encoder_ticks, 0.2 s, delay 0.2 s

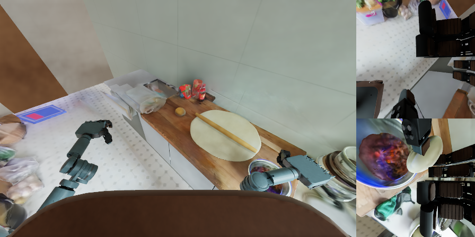R joints 97 -98 64 81 -93 -106 -99, 287 -540 145, 1 -7 -100, 21 98 -6, 17, tips -69 -79 101, -75 -113 112, -47 -109 102, -14 -82 62, 5 -92 53. L joints -86 -68 -82 105 -150 28 -43, 501 428 123, -11 2 -99, 87 49 -9, 110, tips -77 58 117, -102 181 108, -78 194 104, -12 82 61, 8 91 52. Torso joints 156. Base. Camera 60 2 717, 71 -1 -71, 0 -100 0
3150,929,2771,2969,985,847,921,17,-69,-79,101,-75,-113,112,-47,-109,102,-14,-82,62,5,-92,53,1065,1273,1117,3240,342,2365,1556,110,-77,58,117,-102,181,108,-78,194,104,-12,82,61,8,91,52,156,0,0,2048

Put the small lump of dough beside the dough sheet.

3208,905,2545,2767,1022,1074,1064,14,-69,-79,101,-75,-113,112,-47,-109,102,-14,-82,63,5,-92,53,1065,1273,1117,3240,342,2365,1556,112,-76,58,117,-102,181,108,-78,194,104,-12,82,61,8,91,53,156,0,0,2048
